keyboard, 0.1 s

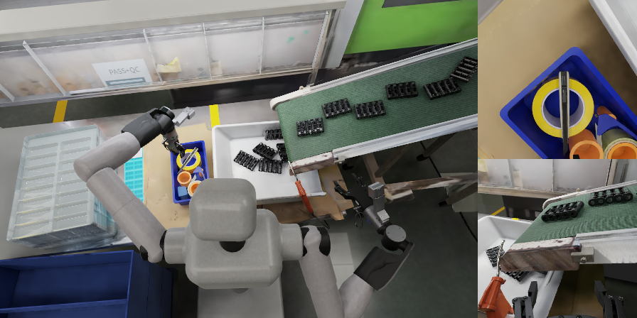R 390 1012 449, -37 24 90, 92 0 38, 70. L -295 1128 637, 0 100 0, 87 0 -50, 27. Camera 1287, -2 88 48, 100 2 0

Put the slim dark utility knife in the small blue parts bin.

L> a2 r1 x1
